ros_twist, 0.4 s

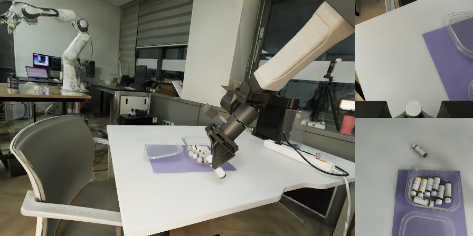R 361 101 75, 17 54 -82, 95 -30 0, 20. Camera -80 371 307, 94 -28 -20, -26 -96 12

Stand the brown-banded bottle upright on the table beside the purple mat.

twist: {linear: {x: -0.007, y: -0.005, z: -0.021}, angular: {x: 0.65, y: -0.11, z: -0.03}}
gripper: {position: 0.014}
